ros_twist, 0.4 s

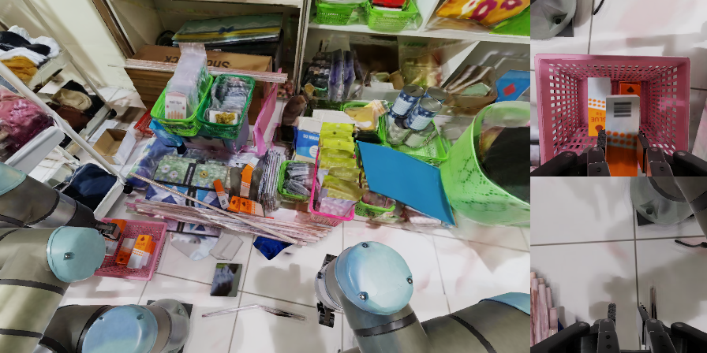R 122 -118 176, 0 0 -100, -99 17 0, 24. L 213 456 168, 1 1 -100, 1 100 1, 32. Camera 81 -1 757, 51 6 -86, 8 -100 -2

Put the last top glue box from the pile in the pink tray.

right_twist: {linear: {x: 0.000, y: 0.000, z: 0.000}, angular: {x: 0.00, y: 0.00, z: 0.00}}
right_gripper: {position: 0.024}
left_twist: {linear: {x: -0.024, y: 0.036, z: -0.003}, angular: {x: -0.01, y: 0.00, z: 0.02}}
left_gripper: {position: 0.032}
